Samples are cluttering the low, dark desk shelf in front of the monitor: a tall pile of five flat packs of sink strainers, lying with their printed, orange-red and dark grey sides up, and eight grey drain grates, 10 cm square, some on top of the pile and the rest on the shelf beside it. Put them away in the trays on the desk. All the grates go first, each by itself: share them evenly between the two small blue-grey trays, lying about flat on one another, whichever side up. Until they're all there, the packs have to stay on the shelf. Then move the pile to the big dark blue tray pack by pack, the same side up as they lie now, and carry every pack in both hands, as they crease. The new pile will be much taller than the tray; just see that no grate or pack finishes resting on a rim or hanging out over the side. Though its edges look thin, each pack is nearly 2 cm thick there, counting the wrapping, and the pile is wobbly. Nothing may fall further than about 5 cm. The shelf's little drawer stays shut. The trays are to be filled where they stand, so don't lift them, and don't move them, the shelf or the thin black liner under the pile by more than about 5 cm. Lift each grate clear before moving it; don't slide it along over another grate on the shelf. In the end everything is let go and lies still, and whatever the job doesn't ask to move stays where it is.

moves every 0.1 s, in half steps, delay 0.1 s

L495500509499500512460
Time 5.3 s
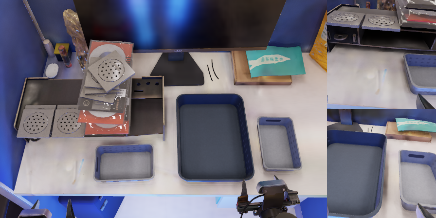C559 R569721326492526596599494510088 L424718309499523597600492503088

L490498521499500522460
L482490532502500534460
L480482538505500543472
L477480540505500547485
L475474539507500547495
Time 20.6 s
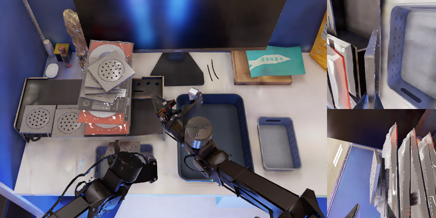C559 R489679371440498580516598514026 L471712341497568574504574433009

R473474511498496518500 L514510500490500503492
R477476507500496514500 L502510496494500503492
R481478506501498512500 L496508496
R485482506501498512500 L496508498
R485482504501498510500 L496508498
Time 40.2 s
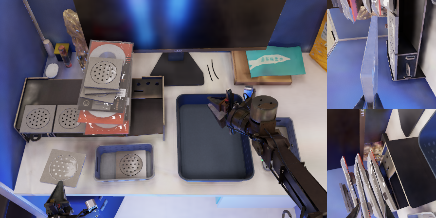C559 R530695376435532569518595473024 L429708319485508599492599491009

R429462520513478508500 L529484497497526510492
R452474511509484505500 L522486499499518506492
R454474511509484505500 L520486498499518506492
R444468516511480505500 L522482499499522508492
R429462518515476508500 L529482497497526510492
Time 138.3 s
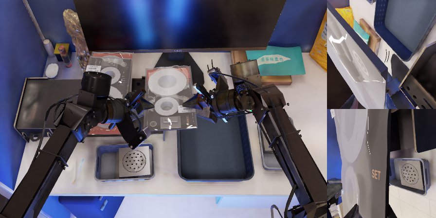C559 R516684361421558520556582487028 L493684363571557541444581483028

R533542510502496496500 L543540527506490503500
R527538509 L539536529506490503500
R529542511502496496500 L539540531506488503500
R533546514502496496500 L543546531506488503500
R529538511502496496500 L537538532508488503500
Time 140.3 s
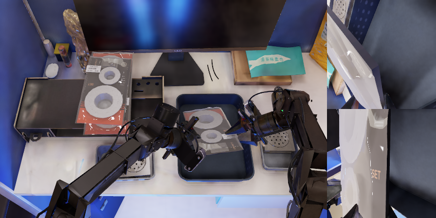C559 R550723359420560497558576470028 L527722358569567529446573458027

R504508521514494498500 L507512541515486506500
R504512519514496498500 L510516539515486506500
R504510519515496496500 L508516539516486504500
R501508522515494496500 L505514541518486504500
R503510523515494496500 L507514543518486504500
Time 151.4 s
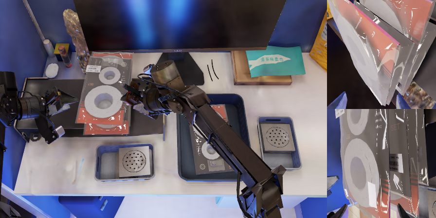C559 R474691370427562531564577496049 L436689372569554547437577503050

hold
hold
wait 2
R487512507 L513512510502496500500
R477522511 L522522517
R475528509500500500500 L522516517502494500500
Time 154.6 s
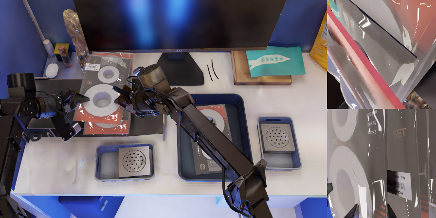C559 R466699374427561531564577497027 L442697379567555551436577500032

R496496496 L504500496
R496496498 L504500498
R496496498 L504500498
R496496498
R496496498
R496498500
R496498500
R496496500
R496498500
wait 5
R500486496 L511488495
R503476490 L519476490
R526470481500498500500 L542470481
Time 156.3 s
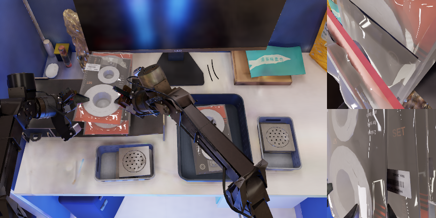C559 R466698374428561531564577496027 L443696378566556551435576500032

R549468473 L565470473498500498500
R564476469500496500500 L580476471
R566482469500494502500 L580484471496500496500
R547488477502494502500 L561490479
R547486477502492502500 L561488479
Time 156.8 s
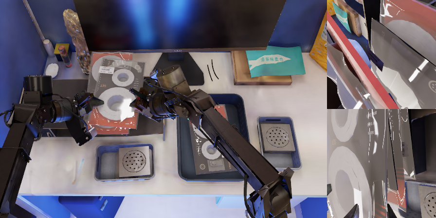C559 R480693367429563530565576493027 L457691371565557551435576499032

R553486474502492502500 L567488476496498496500
R547486477502492502500 L561488479
R549492477502492502500 L563494481
R557500474500492502500 L571502478497500494500
R544500481500492502500 L558502485497500494500
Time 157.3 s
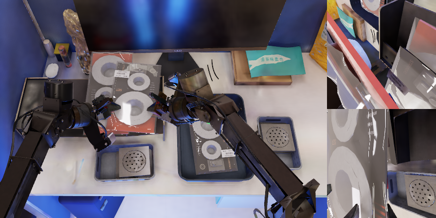C559 R494692362428564529565576493027 L471690366564557551435576497032

R544510487500490504500 L557512493496498496500
R552524490500490504500 L565526493494498495500
R543522491500490504500 L557524496496498496500
R541522495500490502500 L556524500497498494500
R549530496500490502500 L562532501497498494500
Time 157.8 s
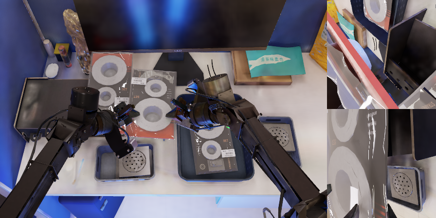C559 R505697361427564526565576494027 L482694364563558552435575494032

R545528493498492502500 L558530501497500494500
R545528493498492502500 L558530501497500494500
R553532494498490504500 L564534499497498494500
R545528493498490504500 L559530499497498494500
R546530489498490504500 L559532499495500493500
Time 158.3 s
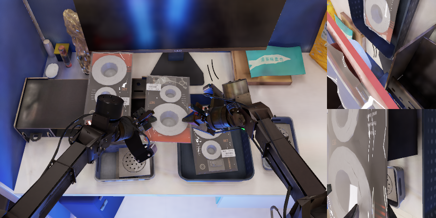C559 R518705361427564523565576494028 L494703364562559552435576491032

R553534490498492504500 L564536499494500495500
R546530489496492504500 L559532499494500495500
R546526489498490504500 L557530498494498495500
R552534490496490504500 L563536497494498495500
R546532487493490505500 L557534496494498495500
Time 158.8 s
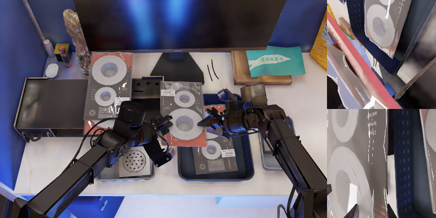C559 R531712361427565521566575494028 L507710363561560552436576488032

R546532487493490505500 L557536496494498495500
R552534488495490506500 L563536497494498495500
R544532487493492505500 L557532498494500495500
R540528484493492505500 L551530498494500495500
R538526486495492506500 L549528498
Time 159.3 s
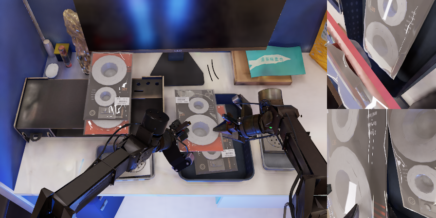C559 R542719361427566518566575495028 L518718363560561552436575484032

R538524484495492506500 L549526498496500496500
R530518485495492506500 L540522499
R514508485495494506500 L526512499
R512506485495494507500 L522510501498500496500
R512508485493496507500 L522510501
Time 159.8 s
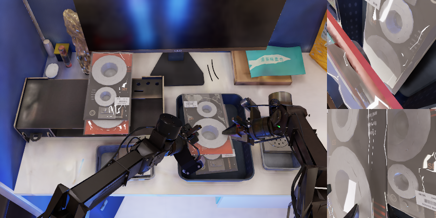C559 R548724361427566516567575496028 L525722362559562552437575483032

R514508483493496507500 L524512499
R512506485493496507500 L522510501
R512506485493496507500 L522510503
R512506485493496507500 L522510501
R512506483493496507500 L522510501498502496500
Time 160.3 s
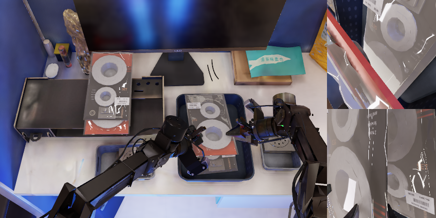C559 R552726361427566515567575496028 L528724362559562552437575482032

R506502483493496507500 L516506500
R500500484493498507500 L510504501
R498498486493498507500 L508502503
R498498486493498507500 L508500503
R498498484493498507500 L508502503
R498498484493498507500 L508502501
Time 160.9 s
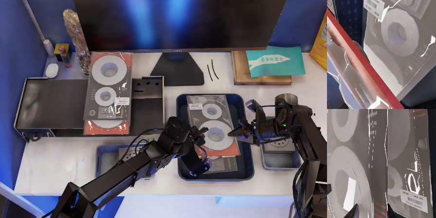C559 R553727361427566514567574496028 L530725362559562552437576482032

R496498485493498507500 L506500501
R493496489495498507500 L504498502
R491494491497498508500 L502496504
R491492493497498506500 L501496506
R491492493499498506500 L499496506
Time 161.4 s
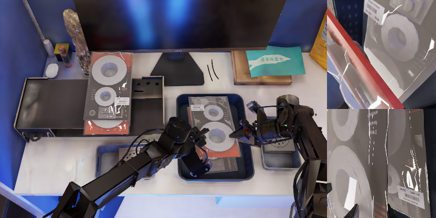C559 R554727360426566513566575495028 L530726361560562550437576482032

R491494495499498506500 L499496506
R491494495499498506500 L500498504
R491494495499500506500 L500498504
R491494495499500506500 L499496506
R491494495497498506500 L499496506
R491492495497498506500 L499496506
R491492495 L499496506
R489494495 L500498504
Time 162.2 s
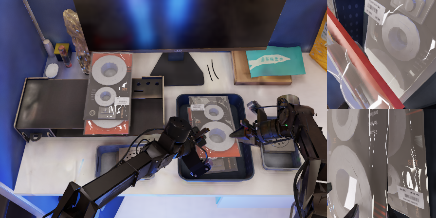C559 R554727360426566513566575496028 L530726361561562550437576482032

R491494495 L498498504
R497506494498496504500 L501512494500492496500
R505520491500490502500 L504526484501488494500
R503522492498492502500 L504528486500490496500
R500516496 L500520496502492498500
R498506500 L498508502
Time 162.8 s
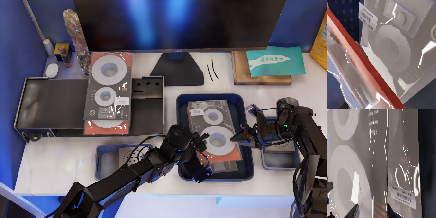C559 R555731359426566509566575498027 L531730359560560553440578480032

L498504502
R496500498500502502514 L498502502500496500514
R496500498498502502508 L498502502500496500508
L496500502
R512506499497502492500 L489496511502494500500
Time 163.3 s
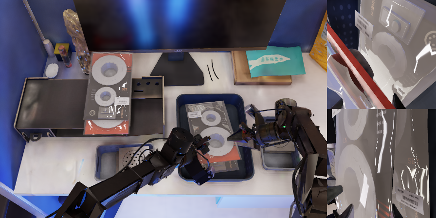C559 R553731359423563509564577500036 L532732358561560552440578481042

R512506499499502492500 L491496511502494500500
R510508499499502494500 L489496511502494500500
R510508499499502494500 L489496511502494502500
R506504499499502494507 L493494511502494502506
R504500500499500494508 L495492509500494502506
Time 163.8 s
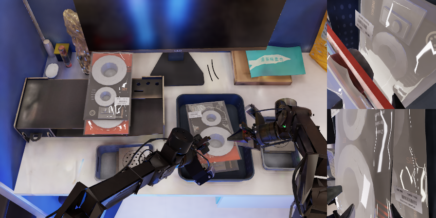C559 R553730359424564509564577498038 L532731358561560552440578481043

R512502503501500494505 L489494507
R522506505 L481496504
R532506506 L474496501
R538504506 L470490503
R536484504 L464462498
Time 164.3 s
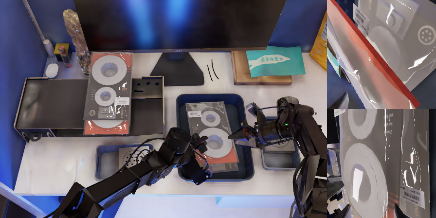C559 R556728359424564509564577499043 L529731358559561553440577478047

R532464500 L461438491504500500500
R508462503501500494508 L451432492504502500505
R487468507502502496508 L440446497504504502505
R474472513504502496500 L434462500502504504500
R461478520506504497500 L431464504502504504500
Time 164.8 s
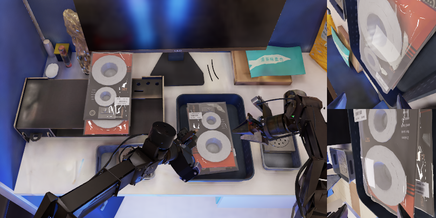C559 R555719360424564510564577499050 L518717357560559554440578482052

R449482526506506497500 L431464506504506504500
R440484529508506497500 L429466508504506504500
R465494522504506496500 L451480504502504504500
R469496523504508496500 L451480502502504502500
R459494527507508495500 L441474503502506502500
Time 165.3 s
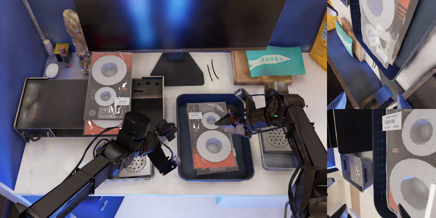C559 R540714364423562514563578501050 L503708358562558553439578486052

R442488532511508495500 L429466508504506502500
R465494526509506495500 L451476506504504504500
R471494529507508495500 L455478503502506504500
R462492532507510493500 L445470504502506502500
R444488536511510495500 L429460508504506502500
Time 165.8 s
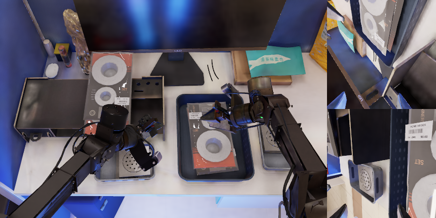C559 R528711367423562517563578502050 L491702360563557552438578489052

R464494530509508495500 L451472504504504502500
R470494535509510495500 L456478501502506502500
R459492540509510495500 L445472504502506502500
R443490540511510495500 L429462508504506502500
R464494532509508495500 L453472503504504502500
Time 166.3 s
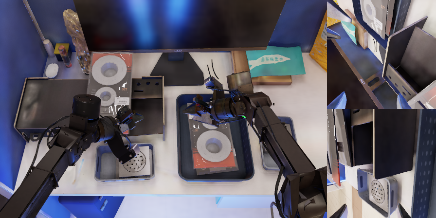C559 R514707371423561521563578504050 L478694362564555553438578494052

R468494537509510495500 L456476499502506502500
R459494540511512495500 L445472502502506502500
R443488542512512497500 L429464508504506502500
R462492534510510497500 L454480501
R465492538510510497500 L459492505500506502500
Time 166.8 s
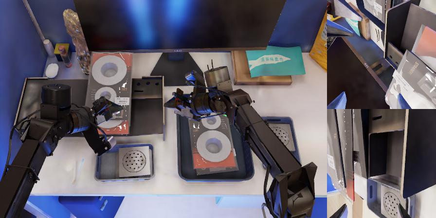C559 R501704374423559524562578506050 L466685364566553553437578499052

R457488543510512497500 L450496514500506502500
R443484544512512497500 L433492522502506502500
R437482541512510497500 L438510531500506502500
R439484543512512497500 L445526538500506502500
R443486544510514497500 L449534542500506502500
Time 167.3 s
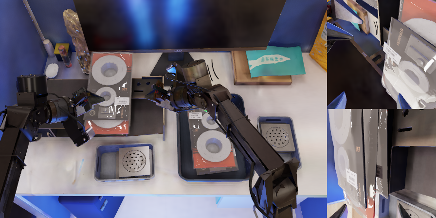C559 R486699380424557530562578509050 L453685371567553552436577503052

R453490539508514497500 L451532545500506502500
R466492536508512497500 L453530543500506500500
R476496533508512497500 L460530536500506500500
R482498530506510497500 L467526528
R493500525506510497500 L482514514
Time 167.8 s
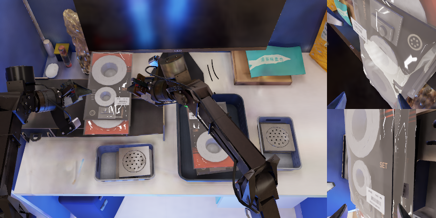C559 R475696383424556533562578509050 L443692382568553551436576506052

R503504523506508497500 L483512510
R509504523506508497500 L483512510500504498500
R509504523506508497500 L481516512
R509502523506508497500 L483514510
R509502523506508497500 L487510507
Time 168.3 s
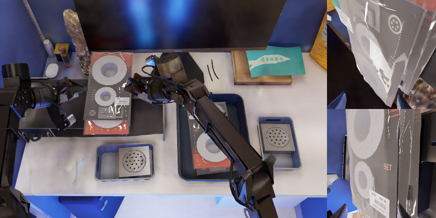C559 R475697384425557535563577509050 L439694385569552551436576508052

R506500517504506498500 L487510505
R505500513 L485512506
R501498506 L485512506
L490510503
L494508499
